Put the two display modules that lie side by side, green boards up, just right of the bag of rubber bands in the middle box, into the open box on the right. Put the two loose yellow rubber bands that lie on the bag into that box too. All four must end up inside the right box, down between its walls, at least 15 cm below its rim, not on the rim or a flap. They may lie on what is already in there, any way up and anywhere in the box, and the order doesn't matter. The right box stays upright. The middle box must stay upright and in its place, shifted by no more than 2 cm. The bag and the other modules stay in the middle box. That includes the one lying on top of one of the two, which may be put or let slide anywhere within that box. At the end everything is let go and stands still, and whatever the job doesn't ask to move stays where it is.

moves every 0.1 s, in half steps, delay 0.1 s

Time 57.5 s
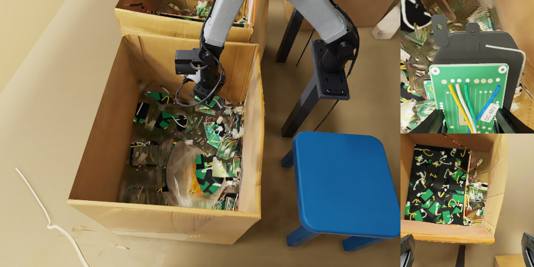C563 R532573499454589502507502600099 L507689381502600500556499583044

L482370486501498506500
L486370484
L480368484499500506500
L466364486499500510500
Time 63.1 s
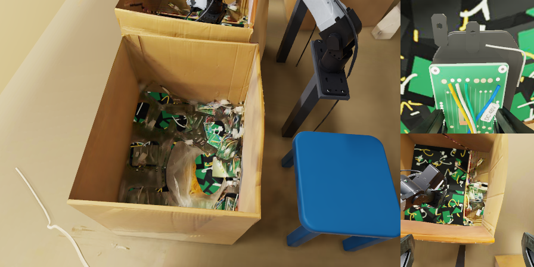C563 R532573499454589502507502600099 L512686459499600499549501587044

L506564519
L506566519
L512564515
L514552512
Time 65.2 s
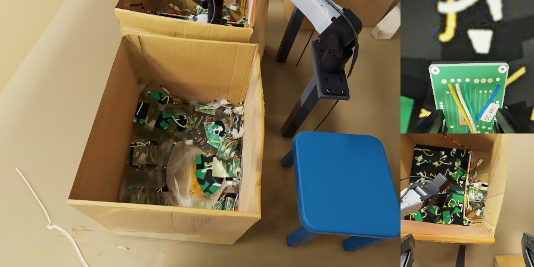C563 R532573499454589502507502600099 L513703461500600499549501587044

hold
hold
hold
L502500498500500500529
L502500498500500500529
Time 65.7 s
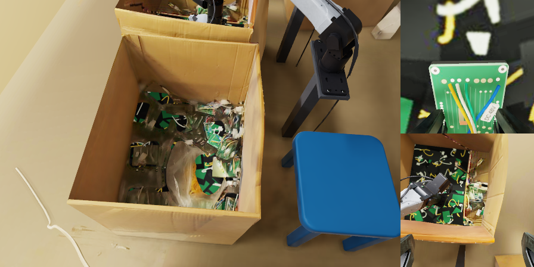C563 R532573499454589502507502600099 L513703461500600499548501587050

L504502498498500500516
L503502496
L503500496
L503500496
L502478498
L498456502
L495416505
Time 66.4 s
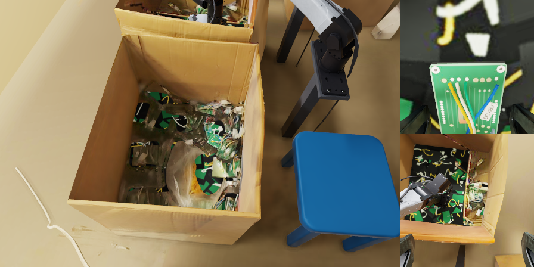C563 R532573499454589502507502600099 L513703461500600499548501588072

L486378514
L475340513509500507500
L472326505511502509500
L478330483509502507500
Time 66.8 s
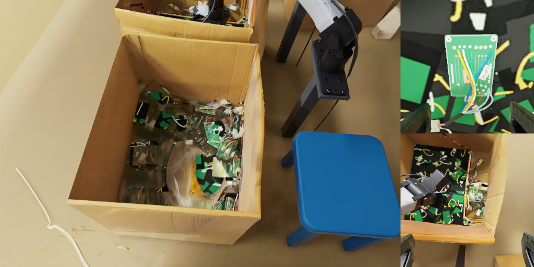C563 R532573499454589502507502600099 L515689460502600496548502587072

L483342464507504505500
L483352448505504505500
L481352444505504505500
L481352442505504505500
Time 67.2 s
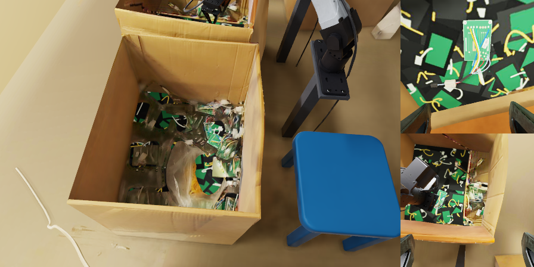C563 R532573499454589502507502600099 L514666455502600497549501587072

L481350442505504505500
L483360428505506505500
L484368417505506507500
L485394413505506507500
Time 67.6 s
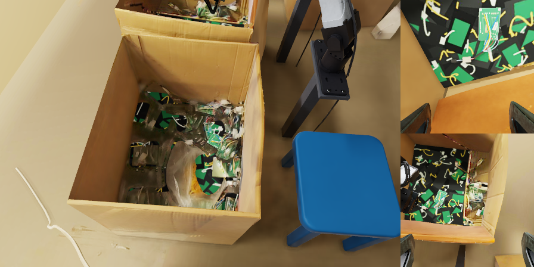C563 R532573499454589502507502600099 L514644445502600497549501587072

L489418413505508505500
L493438414502508504500
L496458436502508502500
L495464432502508504500
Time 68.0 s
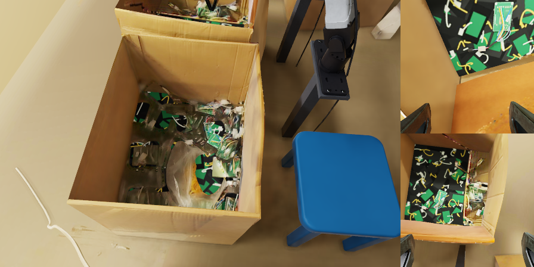C563 R532573499454589502507502600099 L512633432501600499549501587072

L498468424502508504500
L498466407502506504500
L493468430503506506500
L495474432503508506500
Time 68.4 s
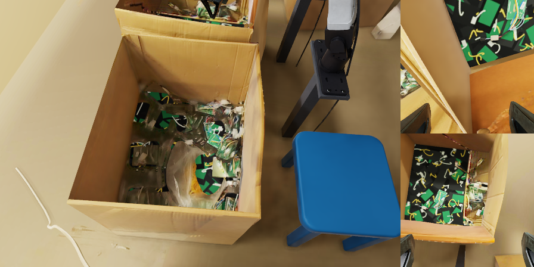C563 R532573499454589502507502600099 L513630420502600498549500587072

L499482426502508504500
L496484408502508504500
L493480430503506506500
L495486432503508506500
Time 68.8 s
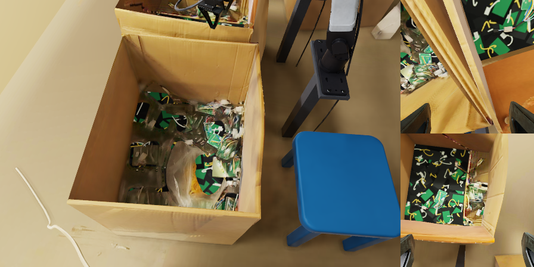C563 R532573499454589502507502600099 L513630408503600498549500587072

L497492428503510506500
L499498409503508506500
L497492432501508506500
L500502437501510506500
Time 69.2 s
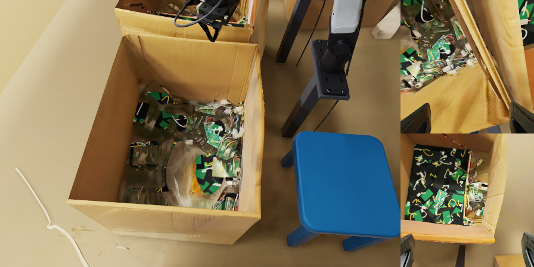C563 R532573499454589502507502600099 L512631396503600499550499587072

L498514436501510506500
L502524417501508504500
L502514435501508504500
L503524445501508504496
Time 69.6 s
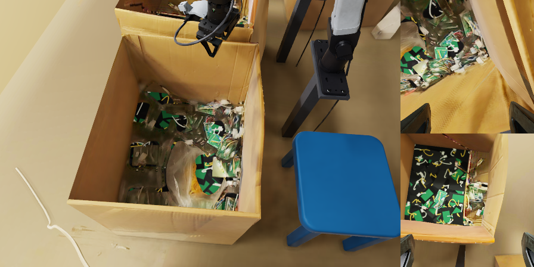C563 R532573499454589502507502600099 L512636386502600500551499586072

L501536447501510504500
L504550439500508502500
L506540453500506498500
L509554461499508496500
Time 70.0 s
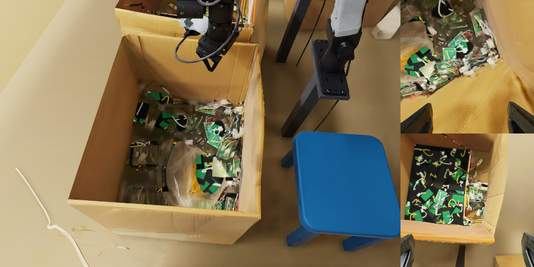C563 R532573499454589502507502600099 L511642378499600500552501586069

L507568463499508496500
L513582456499506494500
L516562466501504492500
L516562468501506494500
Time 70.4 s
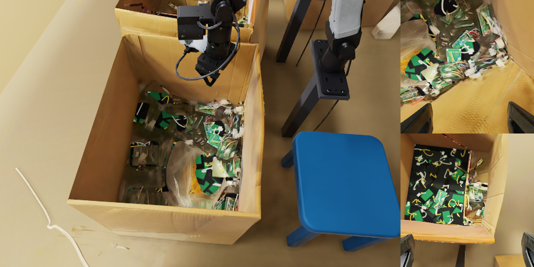C563 R532573499454589502507502600099 L511652373499600500553501585069

L508568467
L511582460499504496500
L518564469501504492500
L516562470501504494500
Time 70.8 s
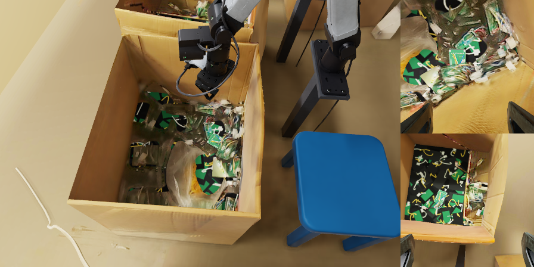C563 R532573499454589502507502600099 L511663368499600500553501584069

L508568467
L511582462499504496500
L521564471501504492500
L519562473501506494500
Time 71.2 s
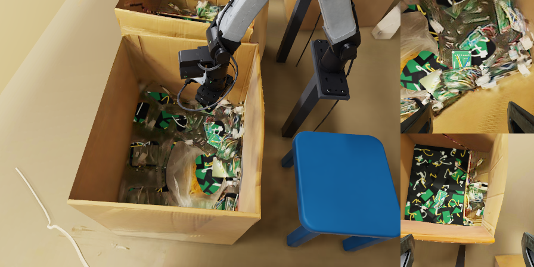C563 R532573499454589502507502600099 L511674364499600500554501584069

L510568470500506498500
L514584466501504496500
L519564473501504494500
L511562476
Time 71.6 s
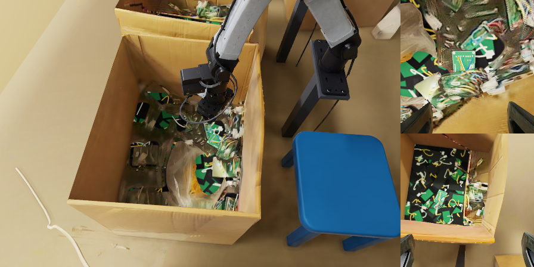C563 R532573499454589502507502600099 L512686361500600500554500584069

L495566478
L499578478
L499560480
L492548481
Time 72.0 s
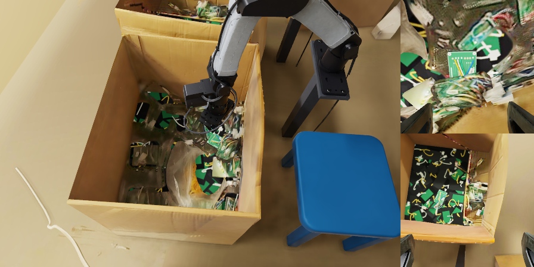C563 R532573499454589502507502600099 L514697359502600500555498583069

L484540482
L486542484
L492538487
L492530487
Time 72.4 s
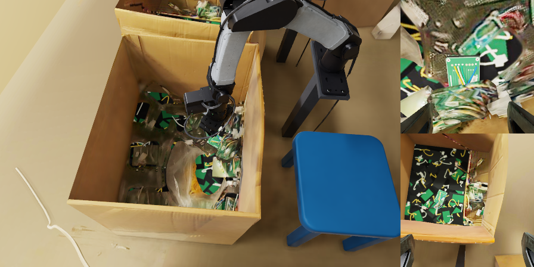C563 R532573499454589502507502600099 L514704359502600500555499583069

L490524485
L488520485
L490520485
L490520485
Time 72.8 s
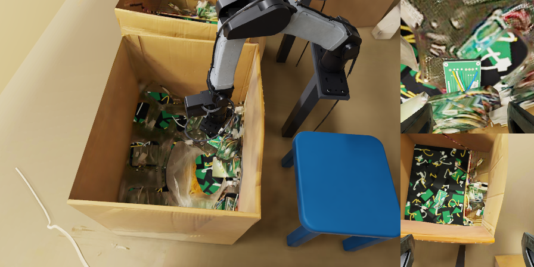C563 R532573499454589502507502600099 L514708359502600500556499583069

L490520485
L490516485
L490510485
L490506487
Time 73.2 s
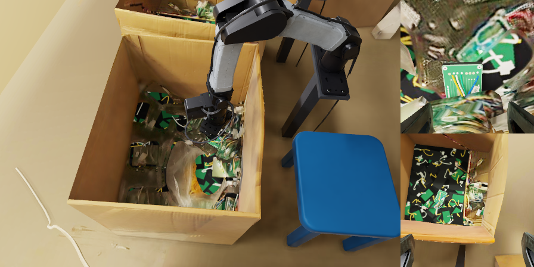C563 R532573499454589502507502600099 L514711358502600500556498583069

L490504485
L490504487
L490504487
L495502489
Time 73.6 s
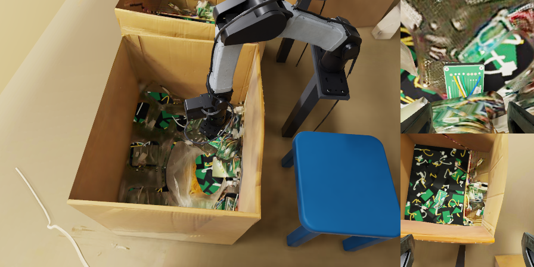C563 R532573499454589502507502600099 L513711358501600500556499583069

L497502494
hold
hold
hold
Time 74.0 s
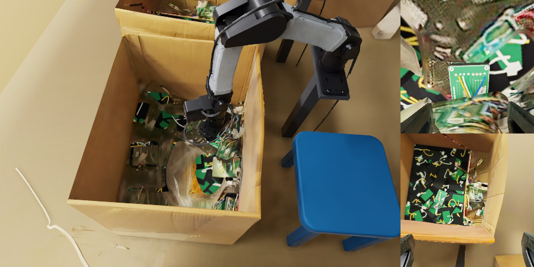C563 R532573499454589502507502600099 L513711357501600500556499583069

hold
L498518500
L496536502
L501544504
L505542505
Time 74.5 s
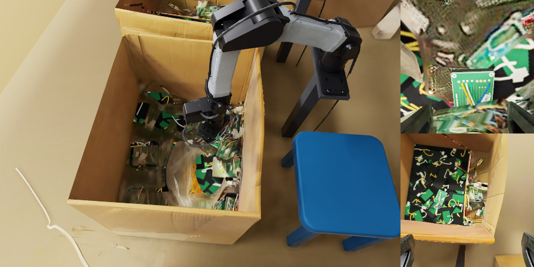C563 R532573499454589502507502600099 L512715356500600500556500583069

L501524504
L499520504
L496520502
L499522504
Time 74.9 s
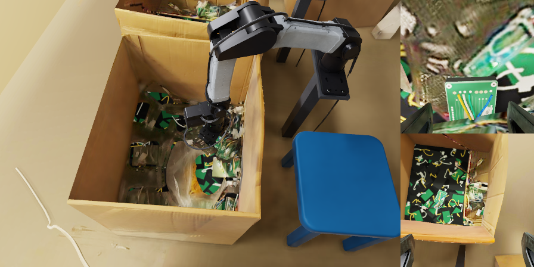C563 R532573499454589502507502600099 L512720357501600500556500583069

L503516506
L503512506
L499512504
L499516504
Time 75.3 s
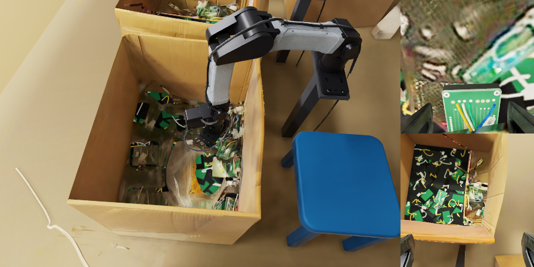C563 R532573499454589502507502600099 L513723357501600500556499583069

L501518504
L501514506
L501506504
L499500504
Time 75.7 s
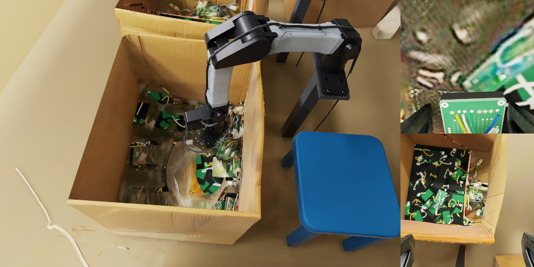C563 R532573499454589502507502600099 L513726357501600500556499583069

L499500504
L499500504
L499500504
L499500504
L499500504
hold
L500500502500498500494
L500500502500498500494
L502500502500500500488
L502500502500500500488
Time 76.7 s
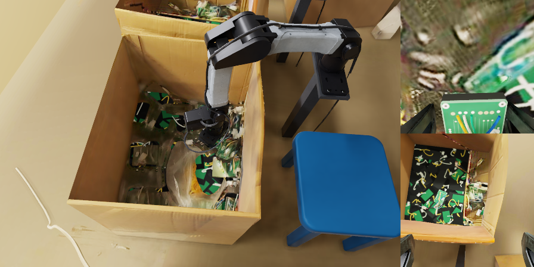C563 R532573499454589502507502600099 L512726357501600500556500583061

L502500502500500498488
L504500501500500498488
L502500502500500498488
L502500498500500500488
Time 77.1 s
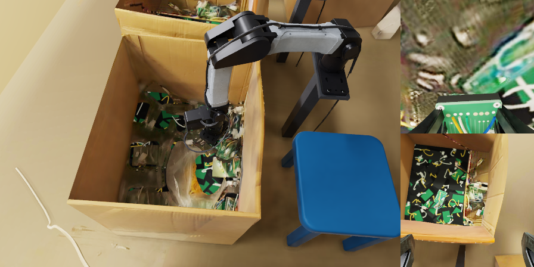C563 R532573499454589502507502600099 L512726357501600500556499583044

L502500498500500500494
L502500500500500500494
L502482500511500491494
L504466501524500483504
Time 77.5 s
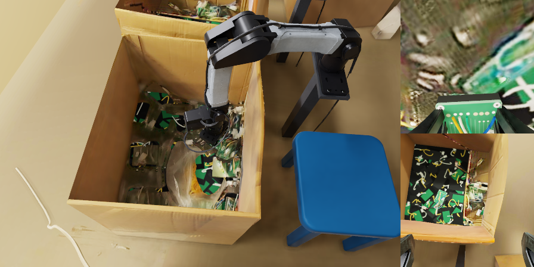C563 R532573499454589502507502600099 L513726357502600501556498583044

L495464505534500482500
L473468497539500489500
L465474496541500491500
L480482504543502489500
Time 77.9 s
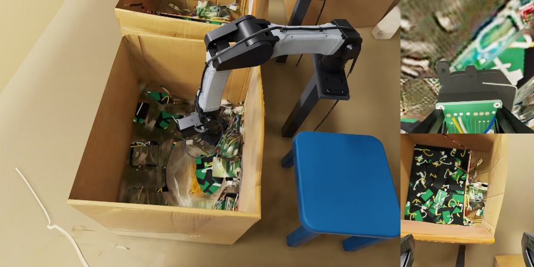C563 R532573499454589502507502600099 L514721358517597517552477582044

L493488509547502486500
L495488511546502484500
L489486507547500486500
L485484508545500488500
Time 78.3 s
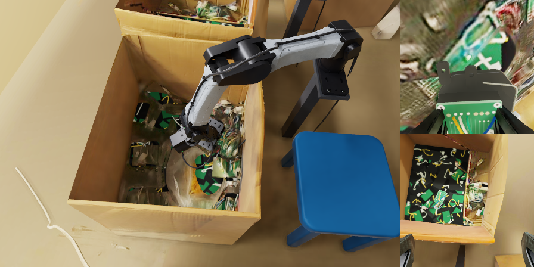C563 R532573499454589502507502600099 L516719359533587538545451574044

L485480510538498495500
L488476514530498500500
L492464519521498503500
L493458521515498506500
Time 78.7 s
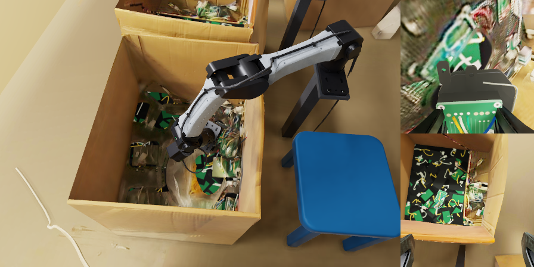C563 R532573499454589502507502600099 L516716361540576551540435565044

L497444523507498509500
L486426518498500514500
L468400504483500524500
L462386499472498532500
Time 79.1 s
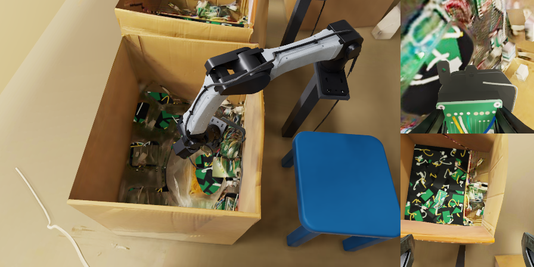C563 R532573499454589502507502600099 L519712364537577552542436565044

L469380496466498531500
L481384492461498525500
L489390491459498523500
L495396491459498523500
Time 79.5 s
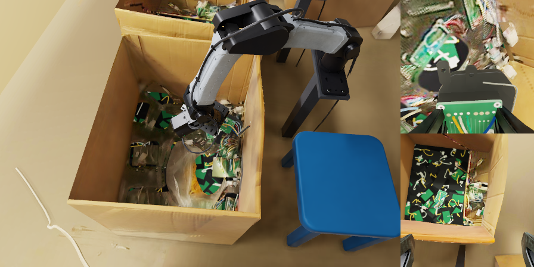C563 R532573499454589502507502600099 L516697364524590538551455574044

L495424491470496516500
L495454491483496508500
L497478492490496503500
L501482496
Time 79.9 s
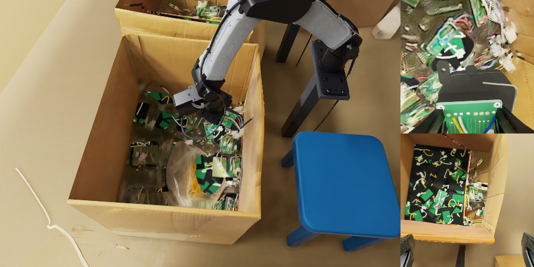C563 R532573499454589502507502600099 L515688364517595525553470579044

L498482496
L496480499
L492482499
L490486499
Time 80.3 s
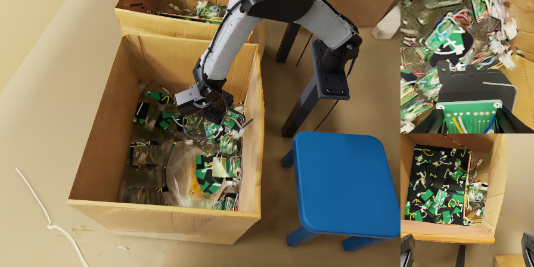C563 R532573499454589502507502600099 L516687363518596524552470580044

L494492499
hold
hold
hold
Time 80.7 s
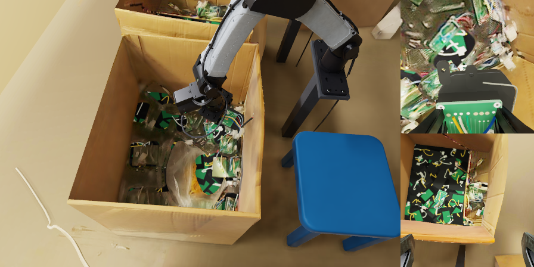C563 R532573499454589502507502600099 L515686363516596523553472580044

L500474500
L500450500
L496412497497500504500
L495388495497500504500
L495372495495498505500
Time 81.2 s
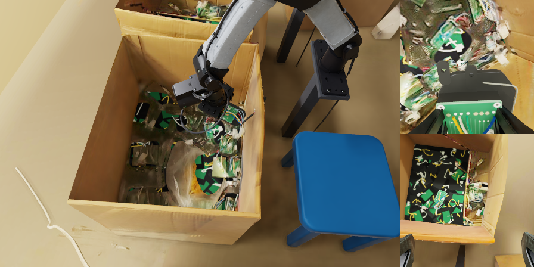C563 R532573499454589502507502600099 L515676363515596523553473580044

L493370493495498505500
L489368493495496505500
L481364490493496507500
L468362502491496511500
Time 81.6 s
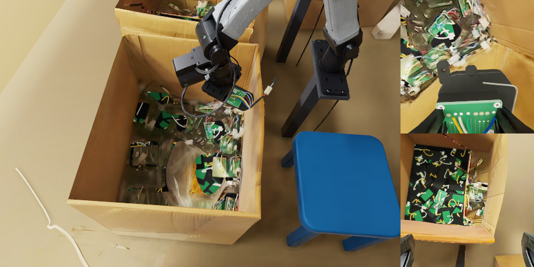C563 R532573499454589502507502600099 L518651363516596521552473581044

L464362515491498511500
L460378547491496511500
L455394572491494511500
L458428584491494509500
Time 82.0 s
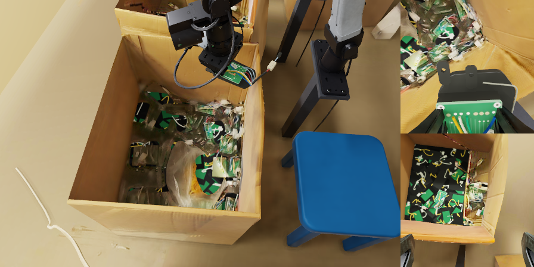C563 R532573499454589502507502600099 L514630370513598517554479582044

L462452581493492507500
L467468575495488505500
L474478550496488502500
L471486554496490502500
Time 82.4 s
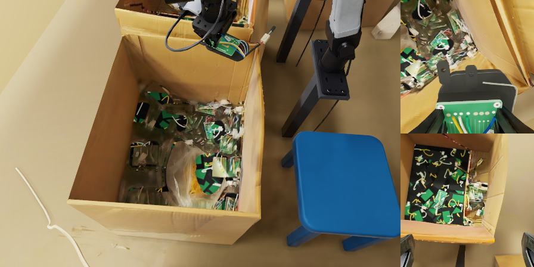C563 R532573499454589502507502600099 L510624383510599514554483582044

L472492562496490502500
L468498579496492502500
L473504560498492498500
L473510558498492496500
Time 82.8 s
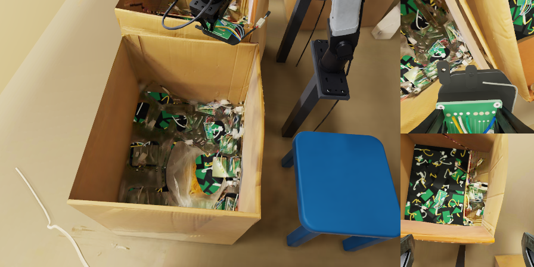C563 R532573499454589502507502600099 L508621394506599513554486583044

L470514564496492497500
L468514579496492497500
L474514564496494497500
L473514560496492497500
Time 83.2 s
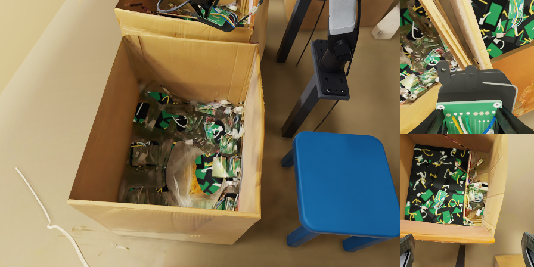C563 R532573499454589502507502600099 L504621407505599512553487584044

L472514564496492497500
L467516577496492499500
L474518564496494497500
L476526562496492497500
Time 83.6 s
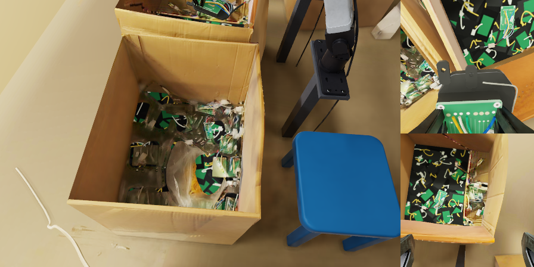C563 R532573499454589502507502600099 L501621419504599511553488584044

L472532564494492499500
L469538574494492499500
L477536559494494497500
L478548553494492497500
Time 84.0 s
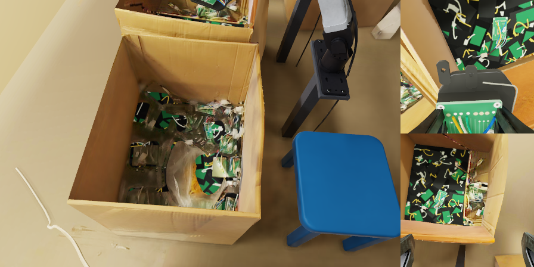C563 R532573499454589502507502600099 L499623428504599510552490585044

L476558553494492499500
L473572558492492499500
L478562547494494499500
L480572537494494499500
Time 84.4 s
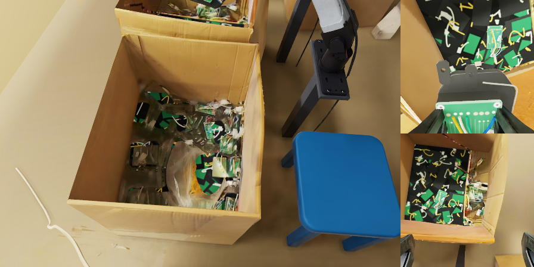C563 R532573499454589502507502600099 L497629437504600508550491586044

L480580531494494503500
L477596529492494503500
L492588519489496495500
L505602505489498491500
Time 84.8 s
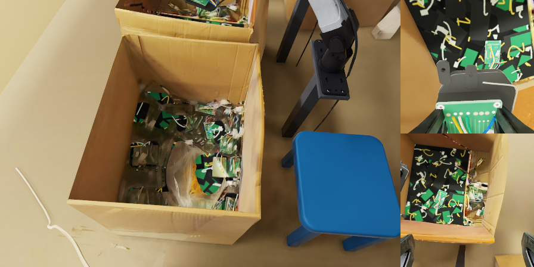C563 R532573499454589502507502600099 L493637444500600508549493587044

L500610500489496493500
L501618496489496495500
L509604493489498491500
L515610490487498492500
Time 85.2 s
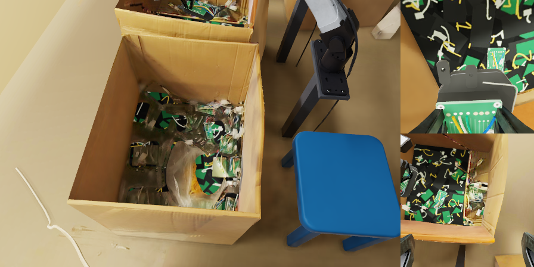C563 R532573499454589502507502600099 L492648446498600507548495588044

L509612493489498493500
L509624493489498493500
L517608488489498491500
L518610486487498492500
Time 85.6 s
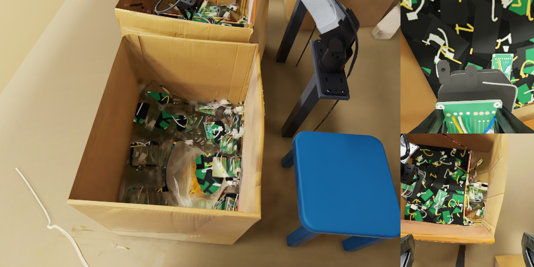C563 R532573499454589502507502600099 L492660447498600506547496588044

L513610488489498493500
L511624491489498493500
L518610484487498492500
L520610483489498491500
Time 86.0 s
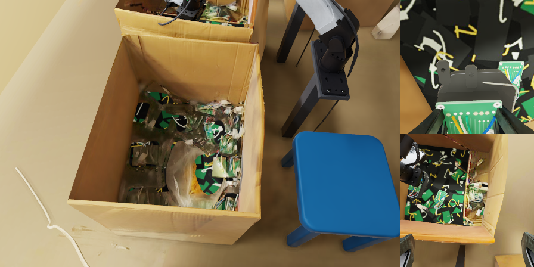C563 R532573499454589502507502600099 L491672447497600504547497588044

L514610486491498495500
L514618486491498493500
L522604481489498491500
L518594484491500491500
